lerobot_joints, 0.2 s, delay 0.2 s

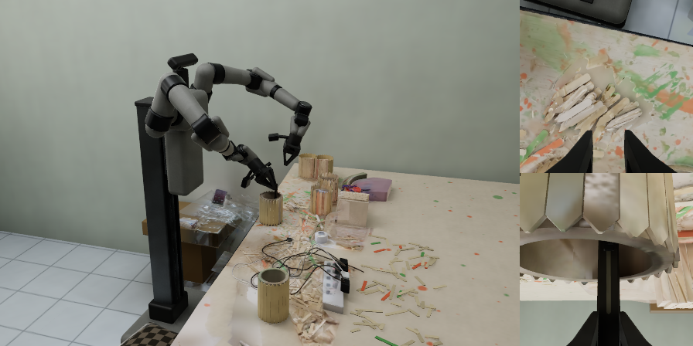R joints -65 25 -106 -119 -87 30 -83, 360 33 150, 72 -8 -69, 11 99 -1, 11. L joints -66 57 -71 -88 -8 -53 -78, 359 209 196, -29 -8 -95, -28 96 1, 17. Camera 909 -1657 857, -32 88 -34, 94 34 0
{"right_j1.pos": -65.2, "right_j2.pos": 24.5, "right_j3.pos": -106.5, "right_j4.pos": -118.8, "right_j5.pos": -86.9, "right_j6.pos": 30.4, "right_j7.pos": -83.1, "right_grip.pos": 12, "left_j1.pos": -66.0, "left_j2.pos": 57.4, "left_j3.pos": -70.5, "left_j4.pos": -88.4, "left_j5.pos": -7.5, "left_j6.pos": -53.4, "left_j7.pos": -78.4, "left_grip.pos": 19}

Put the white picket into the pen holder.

{"right_j1.pos": -64.6, "right_j2.pos": 23.9, "right_j3.pos": -107.1, "right_j4.pos": -117.4, "right_j5.pos": -86.3, "right_j6.pos": 31.4, "right_j7.pos": -81.3, "right_grip.pos": 0, "left_j1.pos": -66.0, "left_j2.pos": 57.4, "left_j3.pos": -70.5, "left_j4.pos": -88.4, "left_j5.pos": -7.5, "left_j6.pos": -53.4, "left_j7.pos": -78.4, "left_grip.pos": 21}
